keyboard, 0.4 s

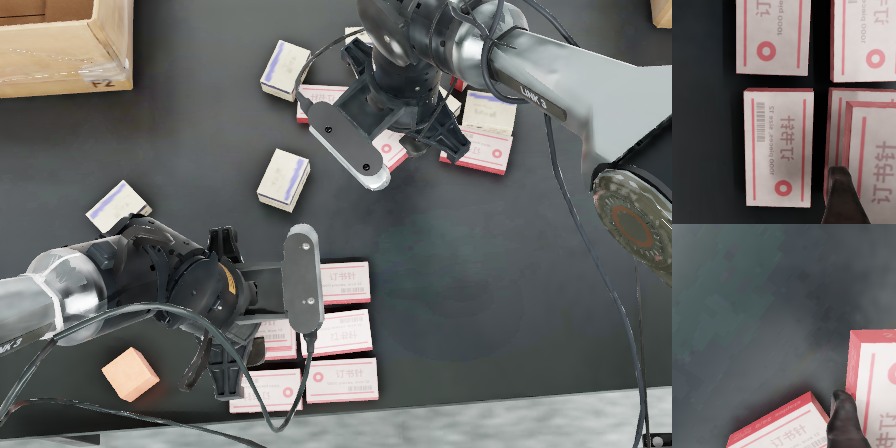R 33 777 343, 0 100 0, -67 0 74, 38. L -108 786 154, 15 99 1, 8 -1 -100, 38. Camera 853, -4 95 31, 100 4 0

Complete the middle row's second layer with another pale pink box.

R> x7 L> a1 f13 s1 i1 e1 x8
